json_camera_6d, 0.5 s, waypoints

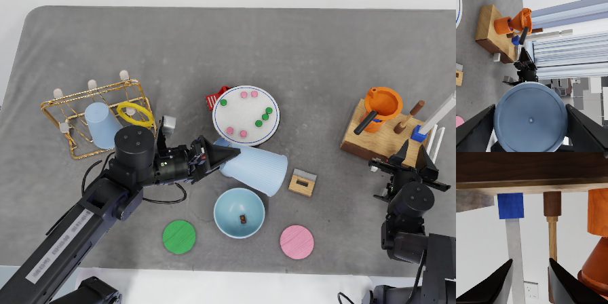R 427 -12 918, 36 -80 48, -93 -35 11, 31. L 1 9 746, 93 -15 35, 30 -27 -92, 60. Camera 976, -2 -37 -93
{"right": {"position": [0.427, -0.012, 0.918], "rotation": [-0.078, 0.489, 0.869, -0.929, -0.351, 0.114], "gripper": 0.031}, "left": {"position": [0.001, 0.009, 0.746], "rotation": [-0.235, -0.951, 0.203, 0.297, -0.269, -0.916], "gripper": 0.060}}

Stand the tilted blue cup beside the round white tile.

{"right": {"position": [0.371, 0.001, 0.883], "rotation": [-0.212, 0.489, 0.846, -0.958, -0.274, -0.081], "gripper": 0.030}, "left": {"position": [0.001, 0.009, 0.746], "rotation": [-0.234, -0.951, 0.203, 0.296, -0.268, -0.917], "gripper": 0.019}}
